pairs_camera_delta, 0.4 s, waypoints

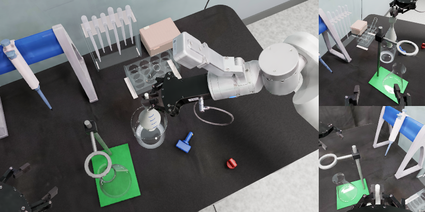R -24 -15 554, -90 18 40, 0 -91 41, 8. L -239 149 524, 51 -45 73, 81 54 -23, 70. Camera 765, 0 -39 -92

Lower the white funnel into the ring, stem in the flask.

R: position x=-7 y=-21 z=-69 rotation rx=+16.1 ry=-0.4 rz=+0.9 grip=-8 | L: rotation rx=+0.0 ry=+0.0 rz=+0.1
